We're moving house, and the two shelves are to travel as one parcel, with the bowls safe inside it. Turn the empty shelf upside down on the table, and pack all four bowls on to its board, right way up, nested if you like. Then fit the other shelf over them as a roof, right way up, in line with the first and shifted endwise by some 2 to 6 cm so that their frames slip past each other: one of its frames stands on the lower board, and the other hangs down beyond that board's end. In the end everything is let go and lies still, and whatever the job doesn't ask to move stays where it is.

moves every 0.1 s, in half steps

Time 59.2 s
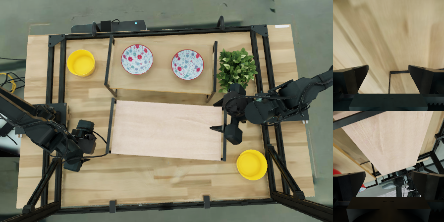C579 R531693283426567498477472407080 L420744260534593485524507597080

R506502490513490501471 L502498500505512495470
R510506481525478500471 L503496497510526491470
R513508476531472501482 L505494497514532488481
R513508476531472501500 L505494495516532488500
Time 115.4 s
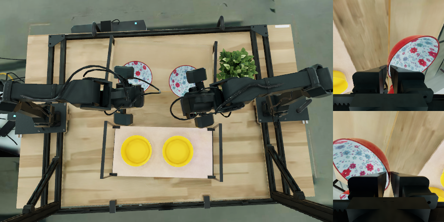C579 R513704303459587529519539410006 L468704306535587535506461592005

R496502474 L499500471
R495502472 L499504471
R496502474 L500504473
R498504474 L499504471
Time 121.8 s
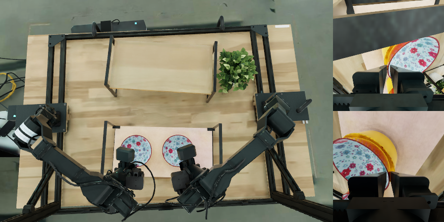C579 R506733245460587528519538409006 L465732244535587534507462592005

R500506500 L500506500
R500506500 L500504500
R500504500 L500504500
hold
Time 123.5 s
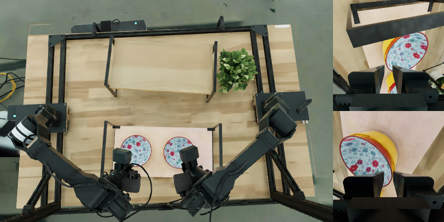C579 R508730243460588528520538409014 L463727243535588532511462592015

R509460529501484494500 L495456540500526508529
R514444556503472489500 L488432569501534512529
R518430580504468491530 L484424588500538510519
R524426589504470493530 L480430594500536508500
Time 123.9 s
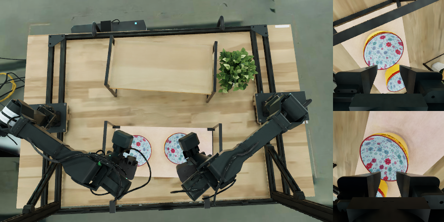C579 R512719255462590522538537415033 L461714257534591524534464587043

R518448566503480497519 L484456568501524504500
R511470538502488500500 L489478540502514501500
R509484520500492500500 L492488525500508500500
R508482523500494500500 L492488525500508500500
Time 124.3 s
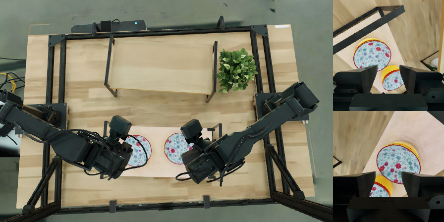C579 R514713263462590520546537419044 L459709266535591520543465583044

R506482525502494500500 L492486527500510502500
R508482525502494500500 L492486525502510501500
R508482523502492500500 L492488527502510501500
R508482523501492498500 L492488525500508500500
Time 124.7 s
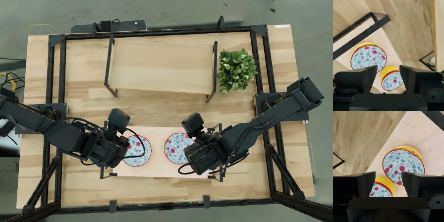C579 R516710268462590519550537422044 L457706271536591519549465580044

R508482523502492500500 L492490525500508500500
R510484524502494500500 L492492527502510500500
R510486524502494500500 L490492527502510500500
R508484525500492502500 L490492527502508500500
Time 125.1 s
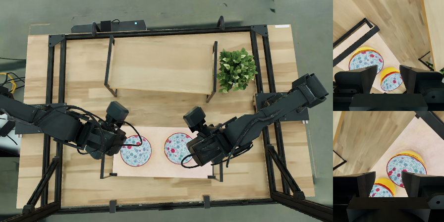C579 R518707272462591518554538424044 L455704276537591517553464577044

R511486526502492500500 L492492527500508500500
R510484524502492500500 L493492529502510500500
R510484524502492500500 L492492527502510500500
R508486525500492500500 L490492525502510500500
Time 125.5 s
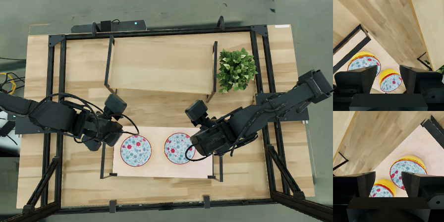C579 R520704277461591516558538428044 L454703281538591515558463573044

R509488527500494502500 L490494525500510500500
R511490526502494501500 L490496527502510500500
R510490524502492501500 L491498529502510500500
R511488526502492500500 L490496527502510500500
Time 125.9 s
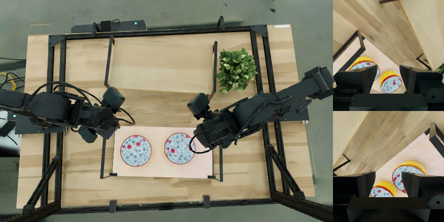C579 R522702282460591515561538431044 L452702287539591513563463569044

R512490526502492500500 L492496527502510500500
R511492526502492501500 L490498527502510500500
R511492528502492501500 L490496527502510500500
R511490526502492501500 L490494525501510498500
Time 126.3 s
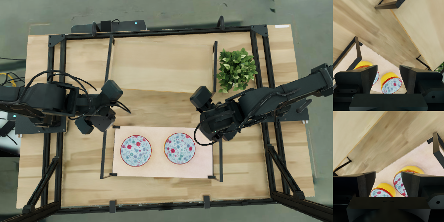C579 R524701288460590514565539435044 L450701292540591512567462564044

R511492526502492501500 L490500527502508500500
R511496528502492500500 L490500527504508499500
R511496528502492500500 L492500527504510499500
R511496528502492501500 L490500527501512498500
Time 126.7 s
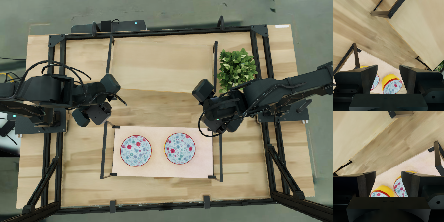C579 R526700293459590513569540439044 L448701298542590510571461559044

R511496526502492501500 L491502529501510498500
R511498526502492501500 L491502529504510499500
R512496526504490501500 L490500527504510499500
R511498526504492501500 L490500527502510500500
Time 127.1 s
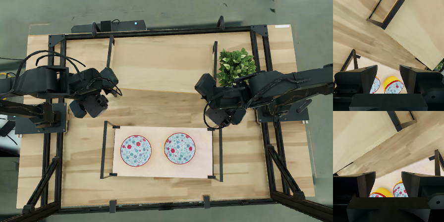C579 R528700298458590512572541444044 L446701303543590509574459553044

R511498528502492501500 L492502527501510498500
R511500526502492501500 L492502527503510497500
R511502526502492501500 L492502527504510499500
R511502526502492501500 L491502529504510499500
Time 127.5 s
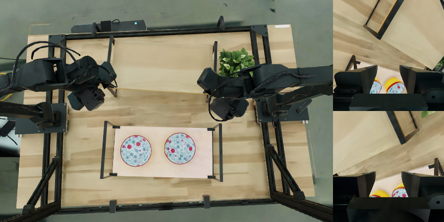C579 R531701303458590511575542449044 L445701309545589507577457547044

R511502528502492501500 L491502529503510497500
R511502528504492501500 L492504527503510497500
R511502528504492501500 L492502527502508500500
R511500526502492501500 L492502527502510500500
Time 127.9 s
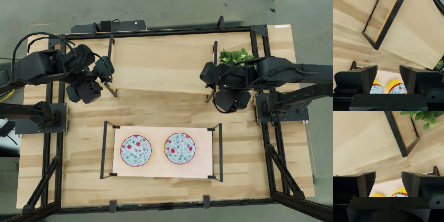C579 R533701309457590511577543453044 L443702314546589506579456542044

R511500526502492501500 L493502529503510497500
R511504526504492501500 L492506527503510497500
R511504526504492501500 L492506527503510497500
R511504526502492501500 L492504527504510499500
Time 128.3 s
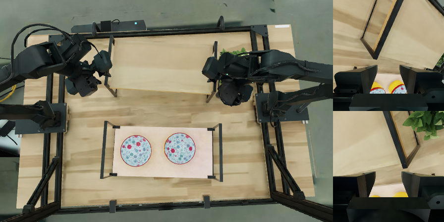C579 R535702314456589510580544458044 L441703320548588504581454536044

R509502527502492501500 L493506529504510499500
R509502529504492501500 L493504529503510497500
R511504526504492501500 L492504527503510497500
R511504526505492503500 L493504529504512499500
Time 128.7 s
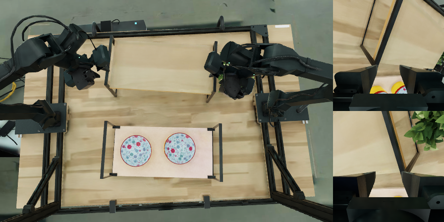C579 R537704319455589509582545463044 L440704325550587503583452529044

R511504526503490503500 L492506527506512499500
R511504526504490501500 L493506529505512497500
R511504526504490501500 L492506527505510497500
R510504522504492501500 L494506524503510497500
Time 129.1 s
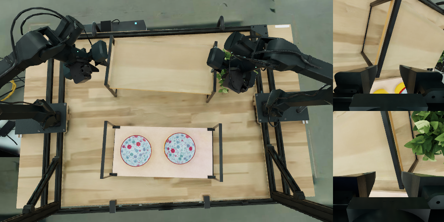C579 R539705325454589508584546470044 L438705331551586501584449521044

R508504523502494501500 L495504522503510497500
R506502517502494501500 L496504517501508498500
R506502517502494501500 L496504517504508499500
R506502515504492501500 L497504515504508499500
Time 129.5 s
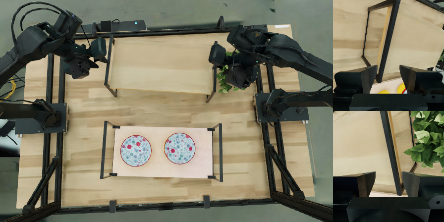C579 R540706328453588507584547474044 L437706334553585500584448515044

R506502515504492501500 L497504515503508497500
R505502513502494501500 L497504513503508497500
R505502511502496501500 L497504513503508497500
R505500511502496501500 L497504511502506500500
